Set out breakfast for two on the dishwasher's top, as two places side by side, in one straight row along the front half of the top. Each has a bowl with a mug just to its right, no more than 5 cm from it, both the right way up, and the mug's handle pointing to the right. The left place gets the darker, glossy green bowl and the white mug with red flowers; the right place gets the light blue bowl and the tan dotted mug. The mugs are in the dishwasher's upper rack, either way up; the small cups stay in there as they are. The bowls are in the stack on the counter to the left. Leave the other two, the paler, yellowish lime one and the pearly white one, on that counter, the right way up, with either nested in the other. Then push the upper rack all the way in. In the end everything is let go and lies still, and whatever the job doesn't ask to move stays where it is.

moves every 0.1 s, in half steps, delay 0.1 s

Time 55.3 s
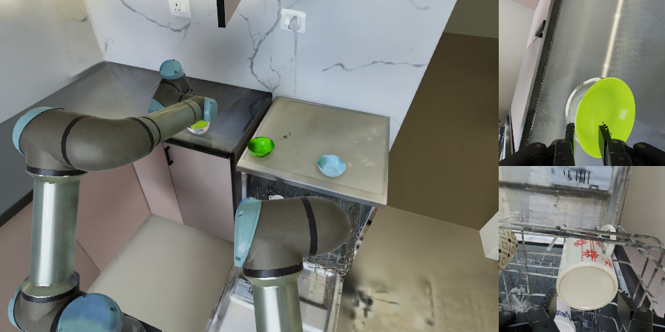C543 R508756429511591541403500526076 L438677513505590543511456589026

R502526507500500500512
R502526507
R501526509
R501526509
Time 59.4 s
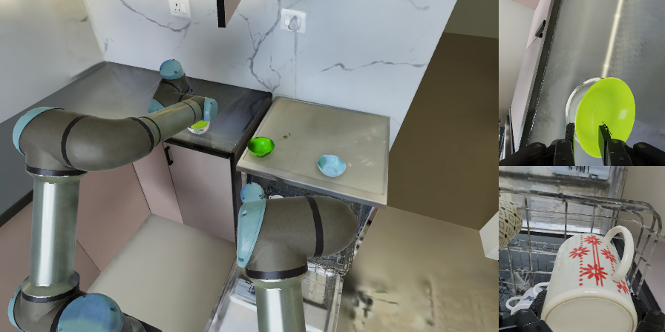C543 R510745436511591541403500526078 L438677513505590543511456589026

R499496502
R499496502
R499496502
R499496502
R499496502
R500496500
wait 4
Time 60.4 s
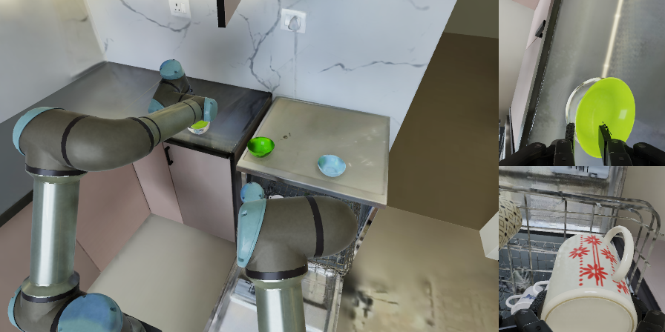C543 R510744436511591541403500526078 L438677513505590543511456589026

R503500497497500503490
R513496494495506509490
R529488485489514519490
R544480474483524530490
R553468462475532540490
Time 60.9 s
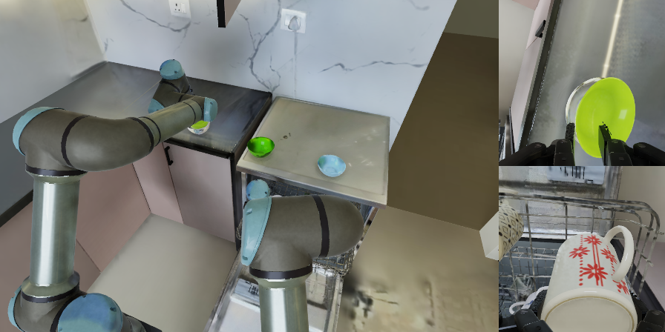C543 R514742434504594535406492533078 L438677513505590543511456589026

R557456451471540549490
R561438439468548556490
R561420429466556564490
R556400425462564567490
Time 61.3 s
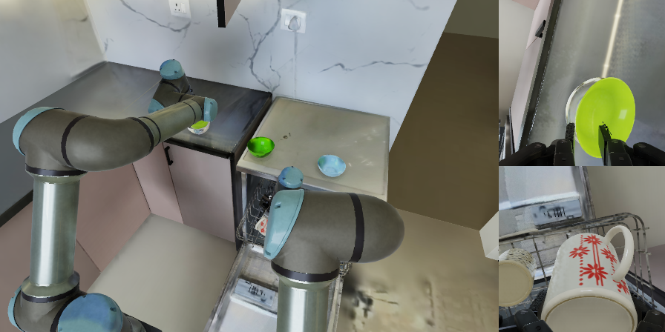C543 R525732424479596519425472560078 L438677513505590543511456589026

R550380423460568573490
R547362426459572575490
R545348431461576577490
R544338444461576577490
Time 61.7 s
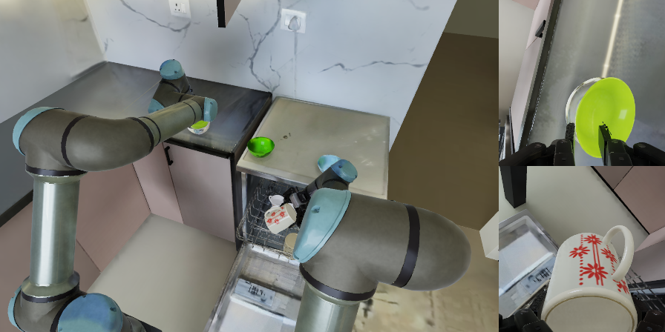C543 R533712412448584513468467589078 L438677513505590543511456589026

R546332455463576576490
R551332466466572575490
R555342473470568570490
R558356481474560565490
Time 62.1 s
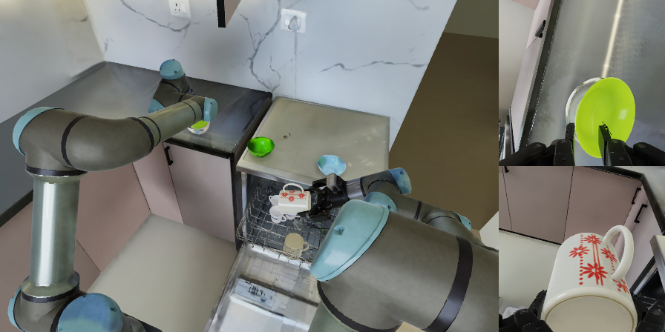C543 R541682404423557528524487596078 L438677513505590543511456589026

R555374489479552556490
R550398491484542548490
R541426494489532536490
R527456495494520523490
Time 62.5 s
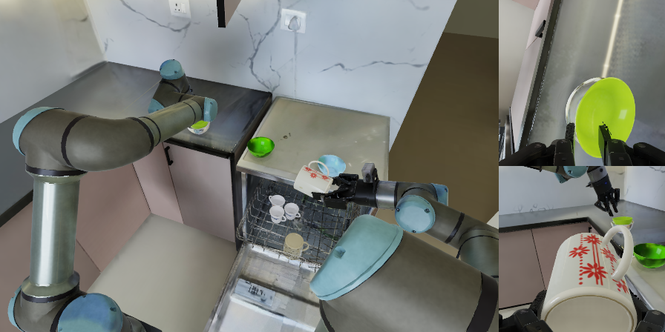C543 R552659401419532549555513582078 L438677513505590543511456589026

R513480499496510511490
R502496501
hold
hold
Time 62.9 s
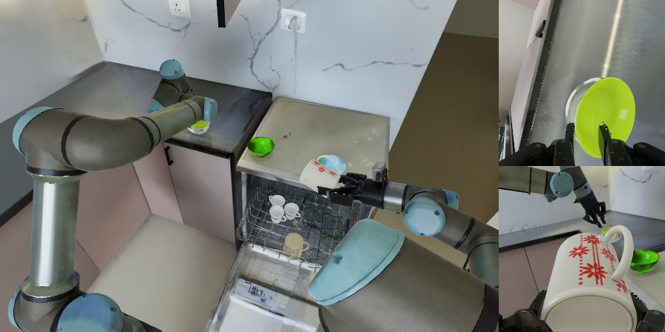C543 R553656401420529552558517580078 L438677513505590543511456589026

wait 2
L512500496501504498500
L549500482501512492500
L603498457502524484500
L658494426502536473500
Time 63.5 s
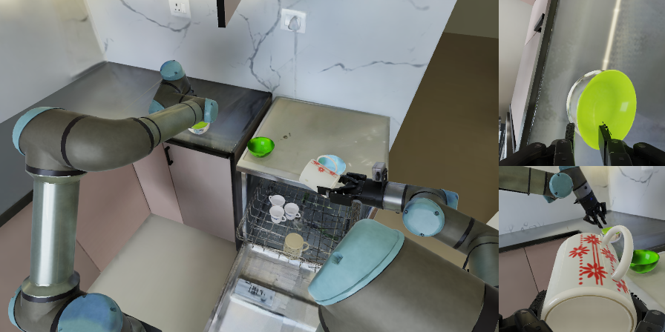C543 R553656401420529552558517580078 L446677511512589543514455588026

L695488395502546467500
L717478363502556460500
L727468331502564456500
L724456300502568454500
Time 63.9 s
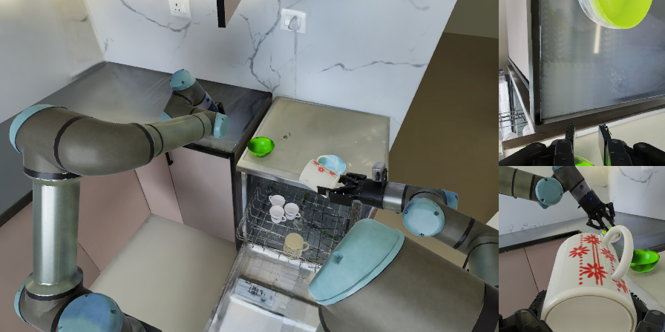C543 R553656401420529552558518580078 L483674488546582535531449580026

L708446274501570451500
L681438256503570452500
L645434249503570452500
L611436253503566456500
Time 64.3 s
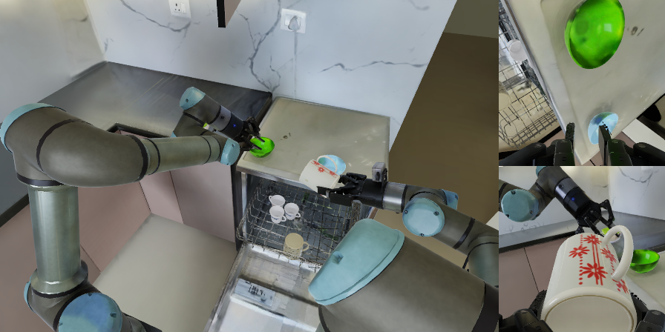C543 R553656401420529552558518580078 L517664446577563508545436562026

L576440274501558462500
L548448307501548468500
L525458352501536475500
L513474407500524483500
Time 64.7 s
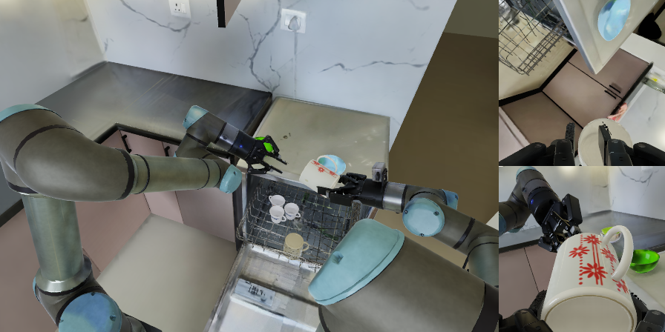C543 R553656401420529552558518580078 L528654410587545481548426547026

L505488459500510494500
L502498490
hold
hold
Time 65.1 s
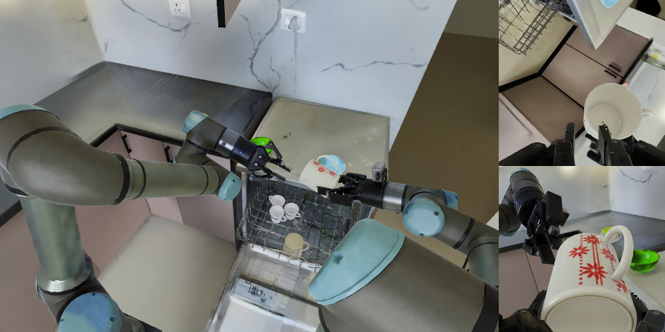C543 R553656401420529552558518580078 L528652405588542478548424544026

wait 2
L509506499
L517510500
L523516500
L525514503
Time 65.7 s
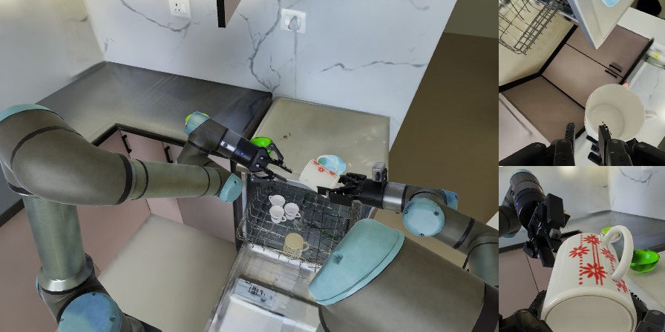C543 R553656401420529552558518580078 L530654404588542478548424544026

L525516501
L527516502
L525516501
L525514501
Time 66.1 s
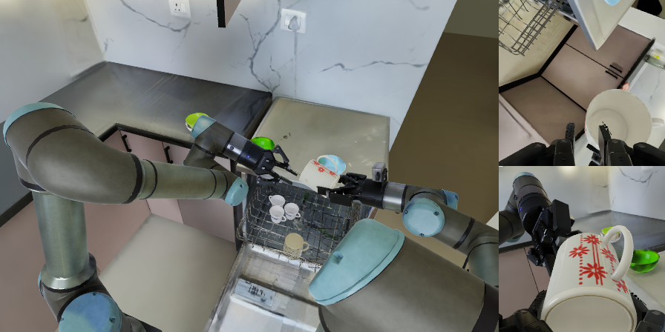C543 R553656401420529552558518580078 L535657404588542478548424544026

L526512499
L527512497
L527512495
L526514495
